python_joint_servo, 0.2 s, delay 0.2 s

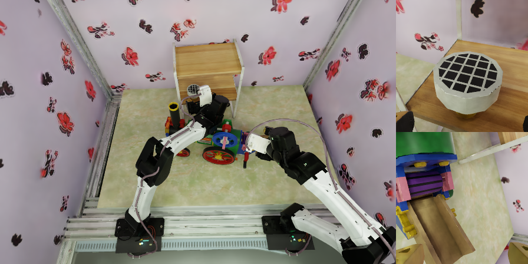R joints 30 54 55 -40 16 -54, 277 -200 239, 77 13 -63, 63 -30 71, 60. L joints -43 122 100 -5 -59 -24, 509 48 222, 90 35 -24, 36 -93 -1, 80. Camera -129 44 961, 53 1 -85, -1 -100 -2
right.servo_j([0.522, 0.951, 0.954, -0.700, 0.275, -0.934])
right.gripper.move(0.060)
left.servo_j([-0.747, 2.135, 1.741, -0.088, -1.037, -0.424])
left.gripper.move(0.080)

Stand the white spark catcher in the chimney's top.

right.servo_j([0.522, 0.951, 0.954, -0.698, 0.275, -0.934])
right.gripper.move(0.061)
left.servo_j([-0.726, 2.153, 1.765, -0.073, -1.015, -0.406])
